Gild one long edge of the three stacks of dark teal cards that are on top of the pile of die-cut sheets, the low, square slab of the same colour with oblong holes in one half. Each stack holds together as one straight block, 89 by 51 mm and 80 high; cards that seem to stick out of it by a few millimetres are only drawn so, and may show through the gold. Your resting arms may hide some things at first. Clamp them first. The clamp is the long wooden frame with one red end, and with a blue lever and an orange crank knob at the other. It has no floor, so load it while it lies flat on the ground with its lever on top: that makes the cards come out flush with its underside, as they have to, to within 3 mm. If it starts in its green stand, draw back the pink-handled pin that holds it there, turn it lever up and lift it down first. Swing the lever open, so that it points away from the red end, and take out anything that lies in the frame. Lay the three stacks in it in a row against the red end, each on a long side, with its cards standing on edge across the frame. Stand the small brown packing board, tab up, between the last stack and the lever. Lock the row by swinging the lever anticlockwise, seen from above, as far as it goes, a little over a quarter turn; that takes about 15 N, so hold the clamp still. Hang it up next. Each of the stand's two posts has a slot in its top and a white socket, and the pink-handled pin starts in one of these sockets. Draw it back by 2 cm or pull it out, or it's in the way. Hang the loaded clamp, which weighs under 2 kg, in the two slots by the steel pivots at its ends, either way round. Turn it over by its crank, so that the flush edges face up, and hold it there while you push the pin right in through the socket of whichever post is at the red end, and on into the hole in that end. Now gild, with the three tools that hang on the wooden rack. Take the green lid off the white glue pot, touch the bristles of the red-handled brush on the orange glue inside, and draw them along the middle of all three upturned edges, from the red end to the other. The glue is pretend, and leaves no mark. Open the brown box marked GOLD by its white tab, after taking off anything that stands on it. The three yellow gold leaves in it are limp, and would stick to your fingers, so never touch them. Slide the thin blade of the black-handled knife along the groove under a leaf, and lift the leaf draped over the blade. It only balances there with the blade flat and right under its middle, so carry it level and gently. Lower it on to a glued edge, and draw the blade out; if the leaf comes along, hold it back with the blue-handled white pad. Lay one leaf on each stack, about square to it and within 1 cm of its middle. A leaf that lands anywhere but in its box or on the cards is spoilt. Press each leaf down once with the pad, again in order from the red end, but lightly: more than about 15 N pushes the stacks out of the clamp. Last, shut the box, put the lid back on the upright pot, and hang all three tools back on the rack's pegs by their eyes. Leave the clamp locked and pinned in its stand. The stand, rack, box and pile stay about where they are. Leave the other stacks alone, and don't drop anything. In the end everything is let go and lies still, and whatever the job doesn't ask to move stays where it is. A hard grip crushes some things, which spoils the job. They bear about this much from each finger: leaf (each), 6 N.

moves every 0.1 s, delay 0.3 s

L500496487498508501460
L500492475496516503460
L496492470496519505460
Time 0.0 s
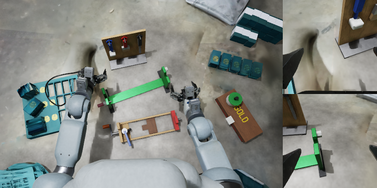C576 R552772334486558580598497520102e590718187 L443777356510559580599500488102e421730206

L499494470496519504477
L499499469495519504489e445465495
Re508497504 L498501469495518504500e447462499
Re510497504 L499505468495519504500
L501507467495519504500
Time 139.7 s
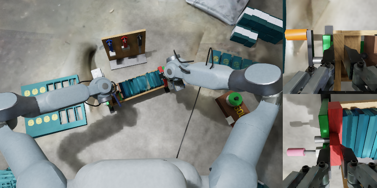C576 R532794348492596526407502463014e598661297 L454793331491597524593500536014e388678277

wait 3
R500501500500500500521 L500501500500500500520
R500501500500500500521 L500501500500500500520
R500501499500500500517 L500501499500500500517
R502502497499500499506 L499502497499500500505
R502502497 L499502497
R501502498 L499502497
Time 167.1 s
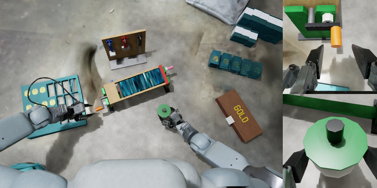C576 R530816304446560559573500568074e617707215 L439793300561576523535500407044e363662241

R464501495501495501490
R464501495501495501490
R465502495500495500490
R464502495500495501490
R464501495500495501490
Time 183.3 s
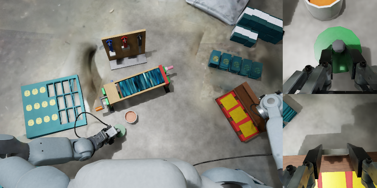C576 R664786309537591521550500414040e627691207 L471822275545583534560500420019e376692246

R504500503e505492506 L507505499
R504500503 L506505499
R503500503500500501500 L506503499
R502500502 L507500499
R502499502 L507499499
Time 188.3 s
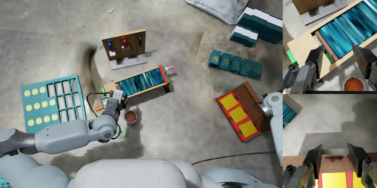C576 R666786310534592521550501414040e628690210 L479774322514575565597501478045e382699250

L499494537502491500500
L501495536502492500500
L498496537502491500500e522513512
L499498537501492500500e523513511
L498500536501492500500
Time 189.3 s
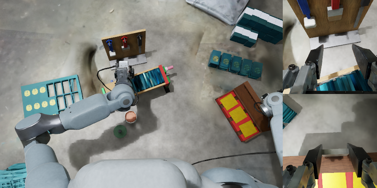C576 R666786310534592521550501414040e628690210 L482770357496572569600500507045e403710264

L498505528500495500500e520505509
L497504523500496500500e517504506
L497503513
L497503510500498500500
L499502511500498500500
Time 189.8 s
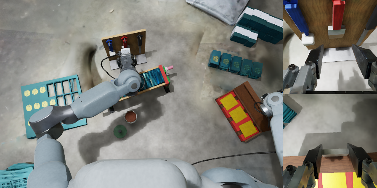C576 R666786310534592521550501414040e628690210 L482771373489571570599500517045e414711271

L500502512
L499502510501498500500
L498501509
L499501508
L499501508500498501500
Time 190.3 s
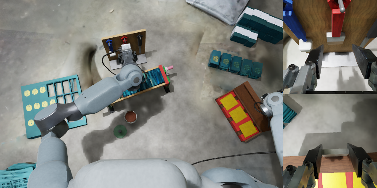C576 R666786310534592521550501414040e628690210 L482772378487571569598499520045e418712273

L499502507
L500501505
L498500503
hold
hold
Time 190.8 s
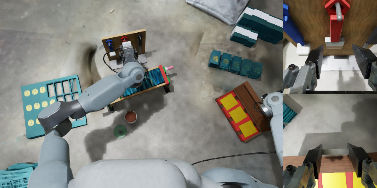C576 R666786310534592521550501414040e628690210 L482773382485570569598500522045e421712275

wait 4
R500500500500500500526
R500500500500500500526
R498504497499500500520
R497507494498500501507
R497506496
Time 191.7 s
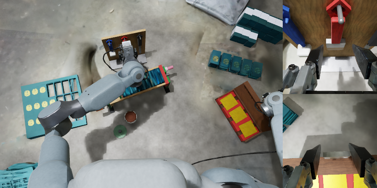C576 R667785312535591522550501414052e628689210 L482773382484570569597500522045e421711275

R499503498
R499502498
hold
hold
hold
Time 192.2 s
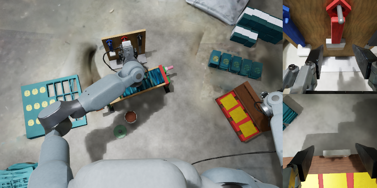C576 R667786311534591521550501414065e628690210 L482773382484570569597500522045e421711275

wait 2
L497508508
L495516516
L493512511
R497492498 L495508506
R494486496 L499506506
R494482499 L498506506
R495485500e505488496 L497506505
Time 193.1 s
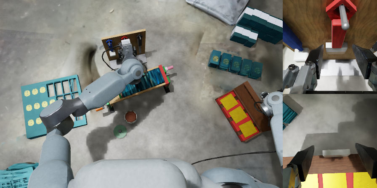C576 R666786310534592520550501413065e628689210 L481777387484571569598500522045e423711276

R496488500e505489497 L498504504
R498490500 L498503503
R497491500 L499503503
R497491500 L499503503
R497491501 L499503502e500495505
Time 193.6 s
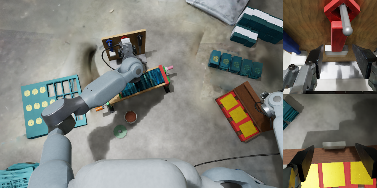C576 R664780309534592520550500414065e630685207 L481780389484571569597500522045e424711277

R498491501 L498502503e500495506
R499494502 L497501502501499501460
R500496502 L497501501501499501460
R500498501 L500501499500500501467
R500498501 L500502499500500500480
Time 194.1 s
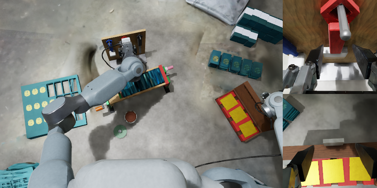C576 R662777308534592520550500414065e630684206 L481781390484570569597500522039e425710279

R500498502 L500502499500500500480
R500498502 L500501499500500500480
R500498502
R500499502
hold
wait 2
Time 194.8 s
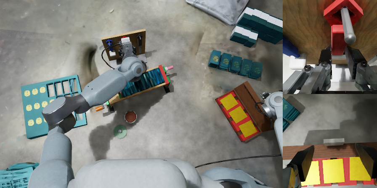C576 R662776308534592521550501414065e630684206 L480781391484570570597500523020e425710279

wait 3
R487500505502497498479
R474500511503494496479
R462502513503492497485
R462501514503492497495
R462500514503492497500 L500500499
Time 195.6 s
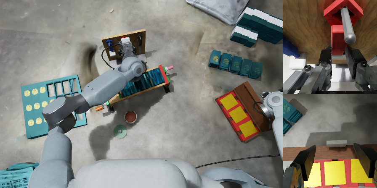C576 R660775310537590523552501415055e630684206 L480781391484570570597500523020e425710279

R462500514503492498500 L500498499
R463501514503492498500 L500496498
R464500514503492497500 L500494499
R463501514503492497500 L501494494e493496501
R462501514504492498500 L502494489e491498499
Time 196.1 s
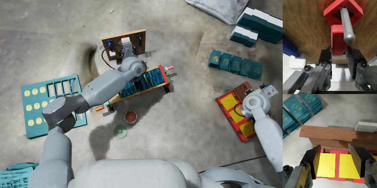C576 R643775318539586533563501423045e629688208 L480780390484570570597500523020e425710279

R462501514504493498500 L505491481
R463500514503493498500 L508490474
R463500514503492498500 L510490470
R464500514504492497500 L510489471
R468501511503493498500 L502480477500504499490
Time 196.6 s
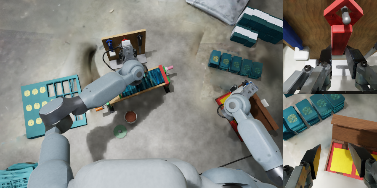C576 R627775326539581543573501432045e626694211 L481778384483570569597500523020e421709278

R472501509502495499500 L494471482500506499490
R477500509502495499500 L487465486501506500490
R483501505502496500500e498503505 L494473491502504499490e481497490
R483500505502497499500 L494474490501505499490e481497488
R481499508502496498500 L492473484500506499490
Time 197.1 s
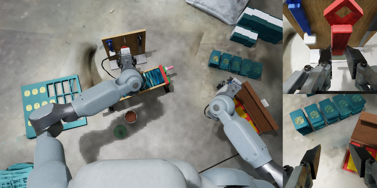C576 R613775332538577552580501441045e622700214 L481769372487571570598500518020e412709273

R475500509502495500500 L488466483501506500490
R484501506502497500500 L495476488501504500490
R481501507502496499500 L496477487501505499490
R474500509503494498500 L493474481501507500490
R476501508502495499500 L492475484501505500490
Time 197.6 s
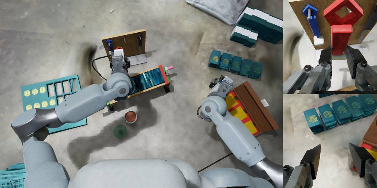C576 R604775336536574557584501446045e620703217 L477757365494570571600500509020e400705267

R474502509502495499500 L497478481500505499490
R470500513504493498500 L495477476501506500490
R464502512504492499500 L494477472501507500490
R466502512504493499500 L498481468500508499490
R466501513504493499500 L499484467501508499490
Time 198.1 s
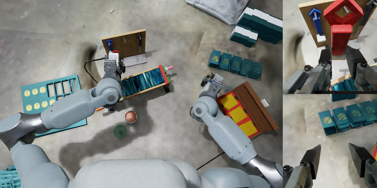C576 R593774342533569564589500454045e616708219 L473747355501570571600500499020e390699262

R465501513504493499500 L501488465501507500490
R465501513504493499500 L503493464500507500490
R465501513504492499500 L505497463500507500490
R466501514504492499500e491506514 L505502463500506500490
R467501514504493499500 L507506463500505500490
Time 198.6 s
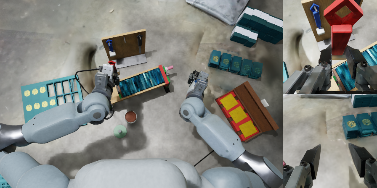C576 R576774349526563574594501466045e611713224 L472740339510570571599499486020e379692253

R466501514505493499500 L507511465500505500490
R466501513505493499500 L508515466499505499490
R466502512504492499500 L508521468499504500490
R466501513504492499500 L509523471499503500490
R467501514505493500500 L510528474498503500490
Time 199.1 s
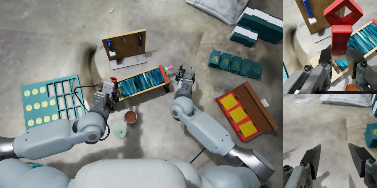C576 R559773357517555582598500479045e605718230 L474742322517569570597500477020e373689244

R466501514505493500500 L510529478
R467502513504493499500 L509532482499501500490
R467501513504493500500 L509534483
R467501513505493500500 L508535486
R467501514505493500500 L509535487
